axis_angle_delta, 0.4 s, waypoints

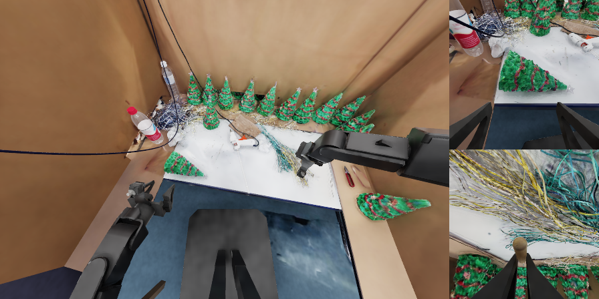R 486 -351 65, 38 -29 -88, 54 84 -5, 10. L 330 251 128, 87 -15 -47, -16 -99 0, 77. Base. Camera 217 27 589, 50 0 -87, 0 -100 0

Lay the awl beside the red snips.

right position: -1.7 -14.5 -1.3; rotation: -0.52 0.20 -0.83 13.5; gripper: 0.5
left position: 0.0 0.0 0.0; rotation: -0.62 -0.35 0.70 0.1; gripper: 7.8
base: 0.0 0.0 0.0
